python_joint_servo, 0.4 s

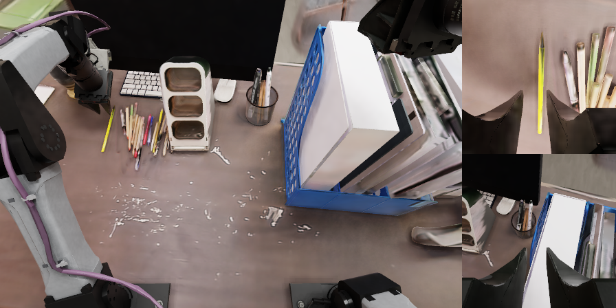R joints 10 65 89 -44 0 0, 318 -173 405, 93 17 -34, 18 -98 0, 20. L joints 14 135 117 -54 -5 12, 480 371 50, 27 16 -95, 6 -99 -14, 25. Camera 55 -1 557, 48 0 -88, 0 -100 0
right.servo_j([0.178, 1.129, 1.555, -0.771, 0.007, -0.003])
right.gripper.move(0.020)
left.servo_j([0.240, 2.364, 2.049, -0.948, -0.087, 0.213])
left.gripper.move(0.025)

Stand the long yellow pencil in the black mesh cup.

right.gripper.move(0.021)
left.servo_j([0.239, 2.354, 1.933, -0.869, -0.084, 0.214])
left.gripper.move(0.026)
